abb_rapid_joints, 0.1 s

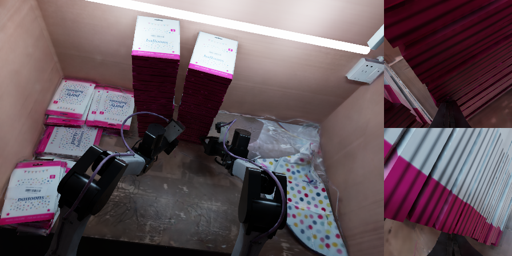R joints -3 125 69 16 -43 10, 516 -139 66, 60 66 -46, 38 -73 -56, 0. L joints -24 129 70 35 6 15, 527 -26 72, 79 -47 -39, -57 -80 -20, 0. Camera 9 -8 893, 55 -8 -83, 8 -98 15
T_ROB_R: MoveAbsJ [-2.7,124.9,69.4,16.3,-43.4,10.2], vmax, fine, tool0;
T_ROB_R: g_MoveTo 0.0;
T_ROB_L: MoveAbsJ [-24.2,129.1,70.1,35.4,5.8,15.0], vmax, fine, tool0;
T_ROB_L: g_MoveTo 0.0;

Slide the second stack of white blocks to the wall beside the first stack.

T_ROB_R: MoveAbsJ [-2.1,126.4,70.3,17.6,-40.3,11.5], vmax, fine, tool0;
T_ROB_L: MoveAbsJ [-24.6,130.4,71.5,31.3,7.4,14.1], vmax, fine, tool0;
